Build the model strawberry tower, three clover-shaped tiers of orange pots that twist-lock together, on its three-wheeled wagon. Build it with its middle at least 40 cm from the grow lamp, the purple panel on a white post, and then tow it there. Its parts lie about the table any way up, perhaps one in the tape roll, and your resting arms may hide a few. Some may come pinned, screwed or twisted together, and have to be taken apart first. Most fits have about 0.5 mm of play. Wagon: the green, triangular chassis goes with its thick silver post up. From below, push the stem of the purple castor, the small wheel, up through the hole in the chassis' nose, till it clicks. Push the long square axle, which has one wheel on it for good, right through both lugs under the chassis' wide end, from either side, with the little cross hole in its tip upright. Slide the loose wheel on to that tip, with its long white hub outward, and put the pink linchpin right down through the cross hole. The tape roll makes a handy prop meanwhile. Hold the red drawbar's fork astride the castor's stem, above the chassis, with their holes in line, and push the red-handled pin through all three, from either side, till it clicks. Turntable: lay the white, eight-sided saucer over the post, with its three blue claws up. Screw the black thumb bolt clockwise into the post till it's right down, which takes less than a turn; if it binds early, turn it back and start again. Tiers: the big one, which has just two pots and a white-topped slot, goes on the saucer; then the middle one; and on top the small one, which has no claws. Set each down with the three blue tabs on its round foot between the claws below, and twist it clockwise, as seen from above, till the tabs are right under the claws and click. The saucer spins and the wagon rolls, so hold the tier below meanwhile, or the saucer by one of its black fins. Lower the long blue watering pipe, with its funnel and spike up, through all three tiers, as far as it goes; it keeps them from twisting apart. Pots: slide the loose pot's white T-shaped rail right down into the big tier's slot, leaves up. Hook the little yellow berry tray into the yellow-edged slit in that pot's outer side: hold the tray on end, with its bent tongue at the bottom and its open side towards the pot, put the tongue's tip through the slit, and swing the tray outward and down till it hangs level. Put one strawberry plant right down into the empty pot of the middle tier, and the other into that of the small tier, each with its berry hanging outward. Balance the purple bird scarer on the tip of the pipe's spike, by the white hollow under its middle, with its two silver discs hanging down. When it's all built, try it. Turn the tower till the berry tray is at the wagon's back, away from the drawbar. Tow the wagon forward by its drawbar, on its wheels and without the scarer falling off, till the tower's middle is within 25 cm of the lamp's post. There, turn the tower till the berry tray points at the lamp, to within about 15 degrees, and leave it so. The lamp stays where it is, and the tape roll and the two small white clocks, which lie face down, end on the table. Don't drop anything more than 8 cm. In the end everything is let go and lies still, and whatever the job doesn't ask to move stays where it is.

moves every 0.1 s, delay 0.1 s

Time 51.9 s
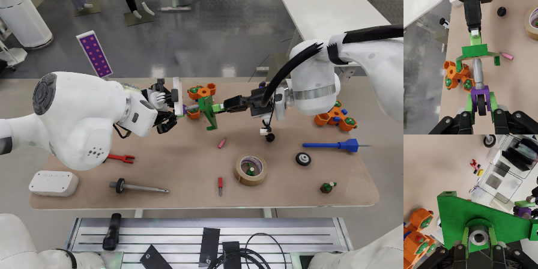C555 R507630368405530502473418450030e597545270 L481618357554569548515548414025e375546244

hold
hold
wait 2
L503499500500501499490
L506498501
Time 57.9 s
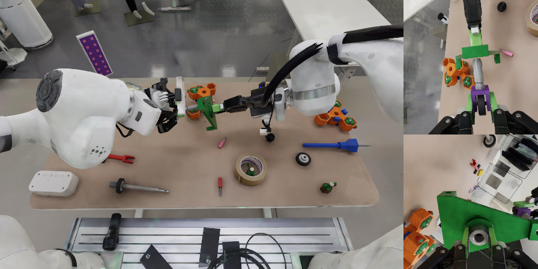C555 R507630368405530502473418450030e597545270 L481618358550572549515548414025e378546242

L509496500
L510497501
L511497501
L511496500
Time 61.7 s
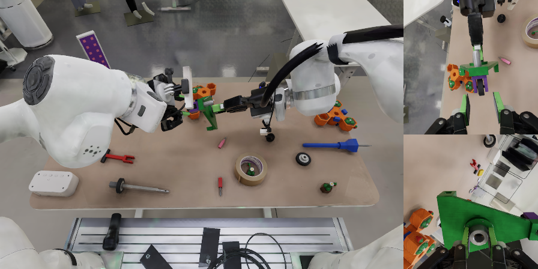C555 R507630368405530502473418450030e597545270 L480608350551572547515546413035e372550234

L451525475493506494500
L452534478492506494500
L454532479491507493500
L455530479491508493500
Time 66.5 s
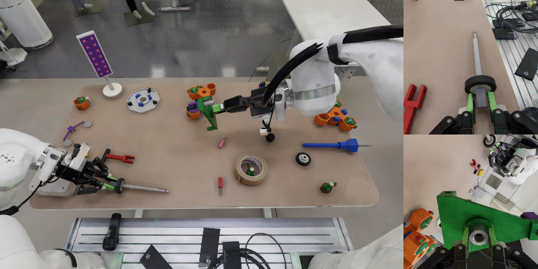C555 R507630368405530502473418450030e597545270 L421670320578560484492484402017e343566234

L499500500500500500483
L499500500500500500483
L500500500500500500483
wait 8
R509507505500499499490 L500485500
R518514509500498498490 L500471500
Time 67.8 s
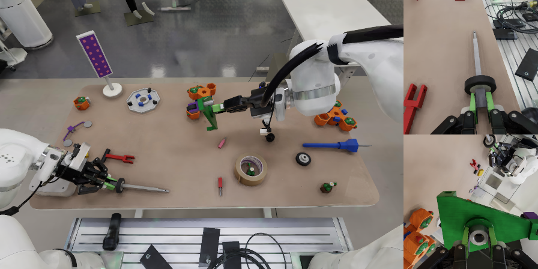C555 R507630368405531501473418450030e596546272 L421669320578560484492484402017e343566232

R523519511507490495490 L502459512500499505490
R520518510515483492490 L506459523501497510490
R513513508520479490490 L516467539502498515490
R511510507524478491490 L519476547503499515490
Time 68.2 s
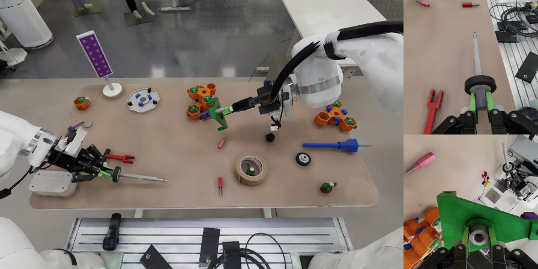C555 R516637372410542489477432430030e594547277 L423653329570570488497486401017e346564231

R509509503525476492490 L519485552503502515490
R510509504525476493490 L519485553502504514490
R509509504524475494490 L518484553502509511490
R508508504524474495490 L517484552501512509490
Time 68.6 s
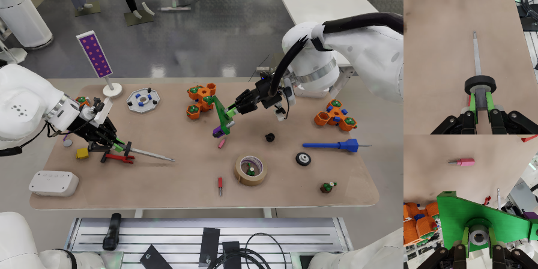C555 R520641373422558478501465406030e592549281 L431647350553584488494490401017e356553252

R507508503523473495490 L517484550499516504490
R508508503523473496490 L517484550498518501490
R508508502523473497490 L514490543495517497490
R504506501513485499490 L510491530497511497490
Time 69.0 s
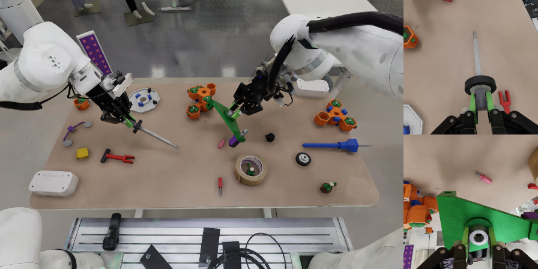C555 R524644373436572472538497408030e590550283 L438642369546585475472487405017e376547273

R503506501513484498490 L504487520499508497490
R502505501509488499490 L504489517499507496490
R499502502503496499490 L506496515499507495490e593516521
R500503499509488500490 L513497526496511493490e612530542
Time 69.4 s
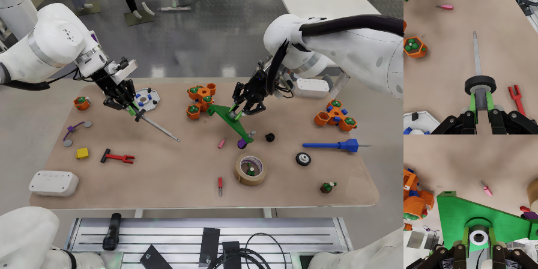C555 R525645373442576471550506414030e589550283 L440639375547583469463487408017e390547282

R501503498509488500490 L511497525498511493490e631530537
R500503497513484499490 L519483541497517490490e639548559
R499502494518475500490 L523483550495521486490e634564578
R498502492522471498490 L527485560493523483490e626581595
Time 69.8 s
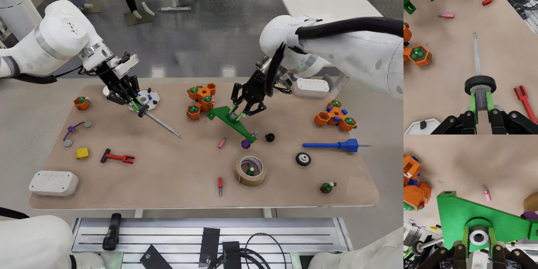C555 R526646372450582473573522435030e589549282 L443636381550578463453489413017e390553295

R494500491521471498490 L531491552493521486490e626582587
R496500493520470498490 L534495538494517488490e626576567
R495499493519470498490 L528498514497510493490e627549529
R494498494519470499490 L517496496500503497490e624520497
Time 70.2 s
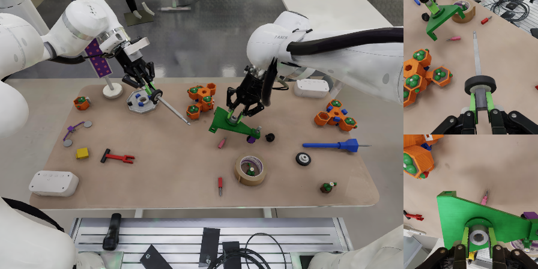C555 R524645369464591479593532481030e590548277 L455636395553565446434491426017e391568316

R494498492519470499490 L506494491e622506484
R495498492519469498490 L505496496e621511489
R493498493519469497490 L502499501e620519495
R491497493518470496490 L501498501e620518495
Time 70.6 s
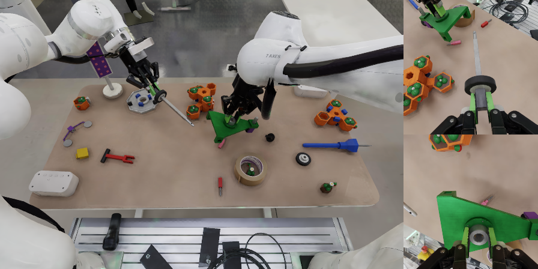C555 R521644366474596491591527532030e592546271 L456635393552566446434491426017e391568317

R492496492516471496490 L503495500e621517494
R492496492516473496490 L503496500e621517494
R492495492513478497490 L502498500e621518494
R490496491511482497490 Le621518495
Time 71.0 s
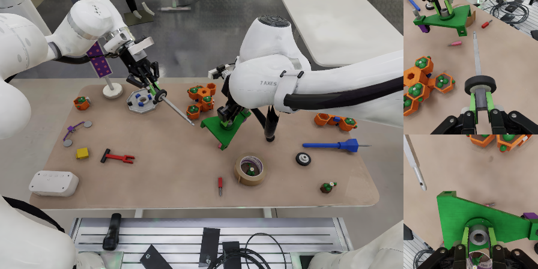C555 R518642363482598504572511569030e594545266 L457634393552566446434492426017e391568317

R489494490505491499490 Le621518495
R487493489 Le621518495
R492495492 Le621518495
R496499497 Le621518495
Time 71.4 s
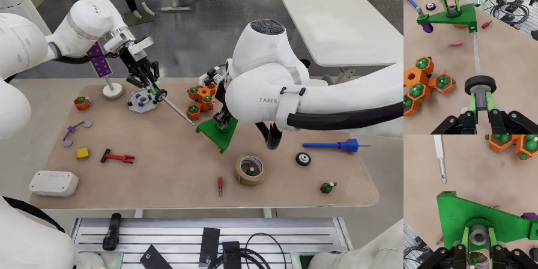C555 R514639359482598507567507574030e595544263 L457634393552566447434492426017e391568317

Le621518495
Le621518495
R498500500 Le621518495
R498500500 Le621518495
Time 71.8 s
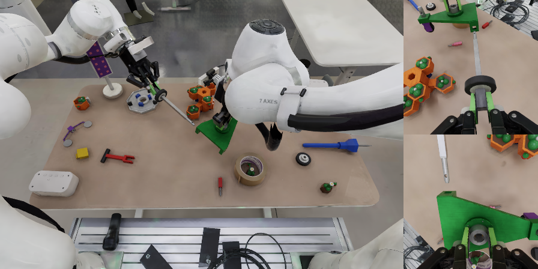C555 R514639359482598507567507574030e595544263 L457634393552566447434492426017e391568317

R498500500 Le621518495
Le621518494
Le621518494
Le621518494
Le621518494
Le621518494
L501502497499500499490
L502503495
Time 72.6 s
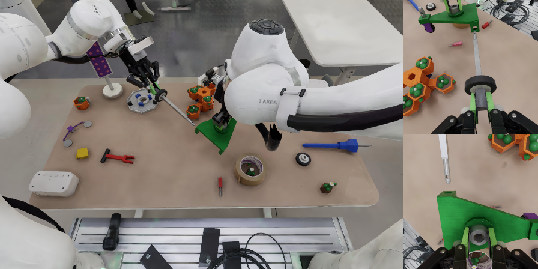C555 R513639359482598507566507574030e595544263 L457634393553566446434492426017e391568317

L502503496
L503501496500499500490e488500499
L504500495e485500498
L501503497
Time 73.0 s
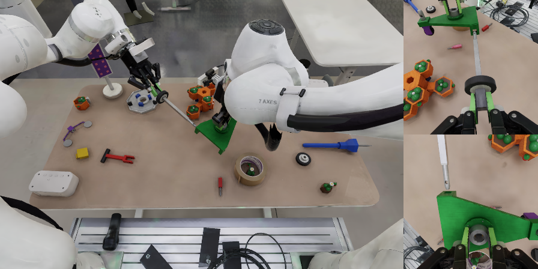C555 R513639359482598507566507574030e595544263 L458634391554565446434492425017e389568317

L500504499
L502502500
hold
hold
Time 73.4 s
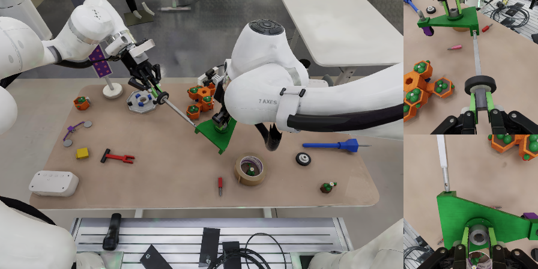C555 R513639359482598507566507574030e595544263 L458635391554564446434492425017e387568316

hold
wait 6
L503500498
L505500496499500499490
L505500496
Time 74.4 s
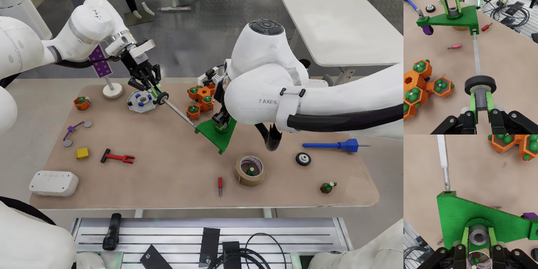C555 R513639359482598507566507574030e595544263 L459635390553565446434492425017e386568316

L504500497e487504501
L504500496e484504501
L503501497
L502501499
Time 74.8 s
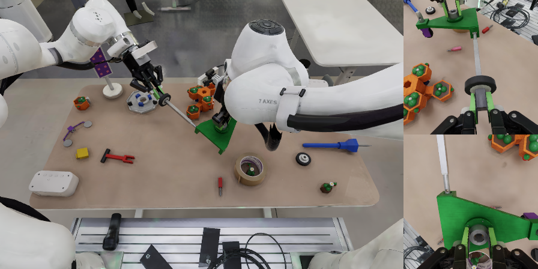C555 R513639359482598507566507574030e595544263 L460636388554564445434492425017e384568316

L502499500
hold
hold
hold
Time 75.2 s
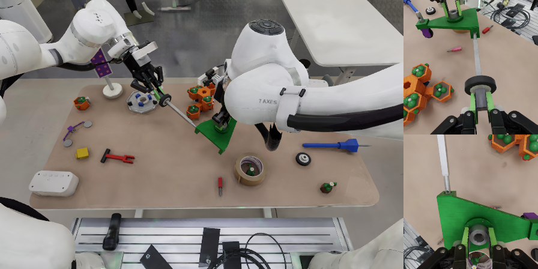C555 R513639359482598507566507574030e595544263 L461636389554564446434492425017e384568316

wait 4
L503501497
L507502495
L511503491
L513504489e492497495
L515504487e490497495
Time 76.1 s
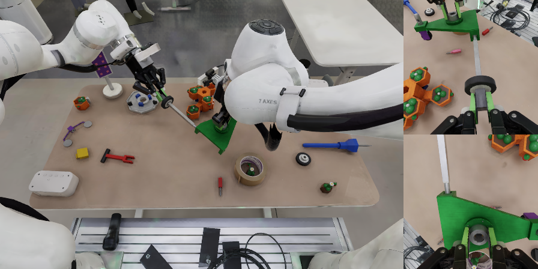C555 R513639359482598507566507574030e595544263 L464636385554564445434492426017e383568315

L514505488
L514505488
L516504487
L514503487
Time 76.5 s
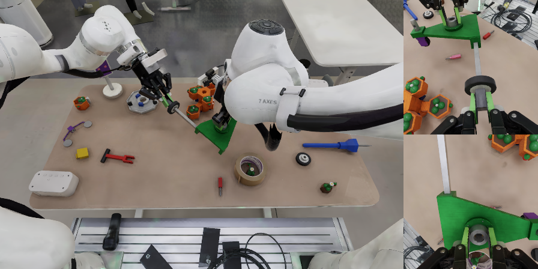C555 R514640359483598506566507575030e595544263 L469638381553565445434492426017e381566314

R498498502 L514504487e495498497
R496497504 L515503488e493501499
R495497504 L515502489
R494497504 L515502489
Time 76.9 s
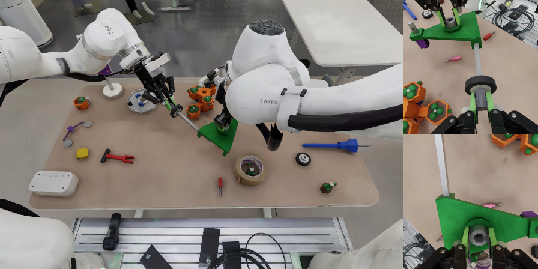C555 R515640358484599505566507575030e595544262 L471639378554565446434492425017e380565312

R493496504502501502490 L517501488
R492495505503501502490 L517501488
R490495506503501502490 L517500488
R489495507503501503490 L518500487
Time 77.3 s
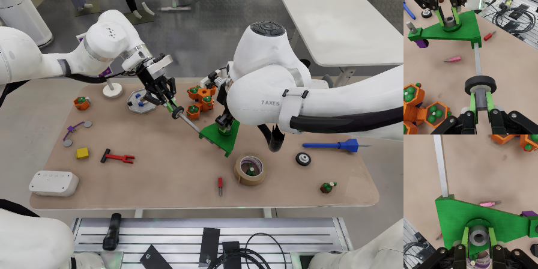C555 R516641357485599505566507575030e596544262 L472640377553566447434492425017e380565312

R488495507502501503490 L518500486e499500500
R488494507502501503490 L518499487e499501501
R486494507502500503490 L517499489
R485494507503500503490 L516499491
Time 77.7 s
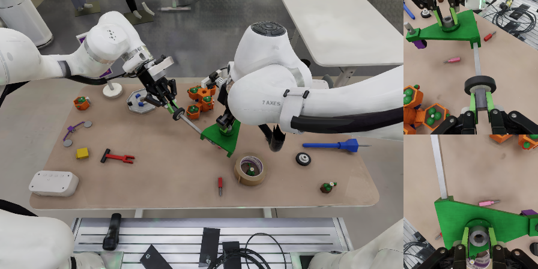C555 R517641358485599505567507574030e596544262 L473640376554566447435492425017e379565311

R486495506503500503490 L516499491
R486495506503500503490 L516499491
R486495506503501503490 L516499491
R486495506502501503490 L516498491
R486495506502501503490 L516498491
R486495506502500503490 L516498491
R486495506502500503490 L516499491
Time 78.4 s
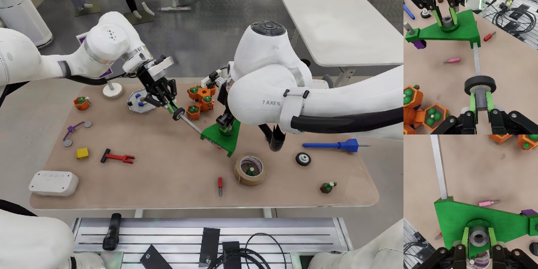C555 R517641358485599505567506574030e596544262 L473640376553566447435492425017e379565311

R486495506502500503490 L516499491
R485495506502500503490 L516499491
R485495506503500503490 L516499491
R485495506503500503490 L511499493498500498490
R485496506503500503490 L505500495498499497490
R486496505502501503490 L501500496497498497490
R489497504501501503490 L499501498497497497490
R492498503 L497501500498497498490
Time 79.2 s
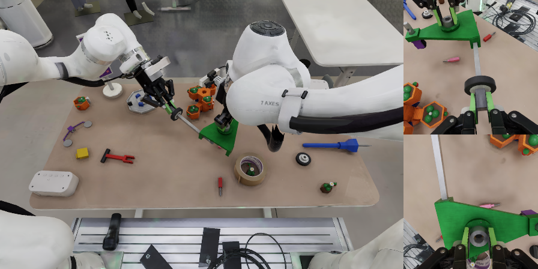C555 R515640359483598506567507574030e596544262 L470641376556563447436492423017e377565311

R494498502 L495501501498497498490
R496499501 L492502502499497498490
L490502503499496498490
R501501498 L489502504499496498490
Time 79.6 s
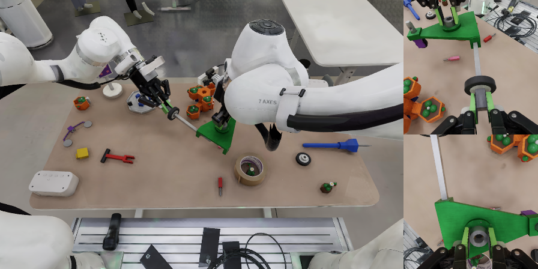C555 R513639360481598508567507574030e595544263 L467641377560561447439492421017e375565310

R503502497 L487503506500496499490e489502498
R502500499 L487502505500497499490e489503498
L488503504499497499490
L493503502
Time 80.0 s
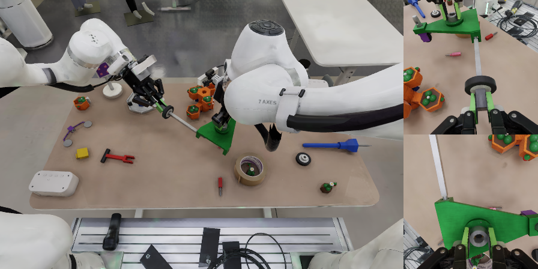C555 R513639359482598507567507574030e595544263 L462641379563559450442492419017e372565309

L494502503
L495500503
L493500505
L495501503
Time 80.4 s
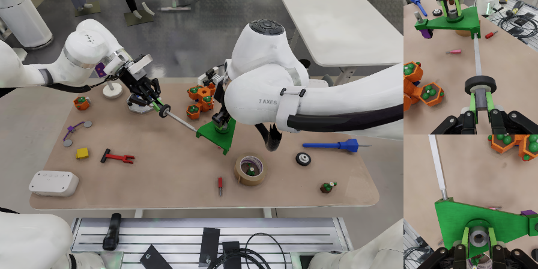C555 R513639359482598507567507574030e595544263 L459641381563559450443492418017e370566309

L496501503
L496501503
L494500504
L495501504
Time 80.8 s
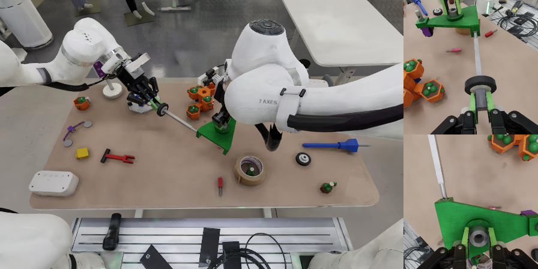C555 R513639359482598507567507574030e595544263 L457641382563559450443492418017e370567310

L497501502
hold
hold
hold
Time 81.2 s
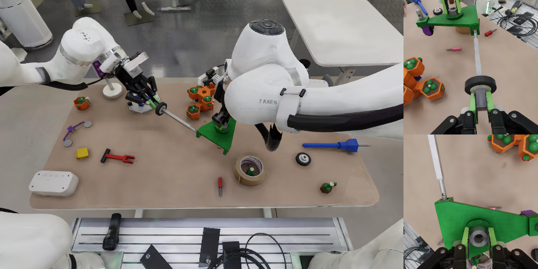C555 R513639359482598507567507574030e595544263 L457641382563559450443492418017e369567310

hold
L498500501
L496499503
L495498502499499501490
L497498501
hold
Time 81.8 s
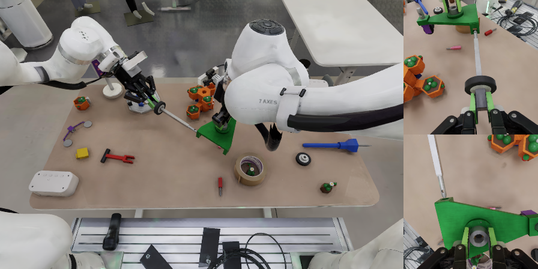C555 R513639359482598507567507574030e595544263 L455641383563559450444491418017e369567310

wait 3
L503500498
L505501497
L505501497
L505500497
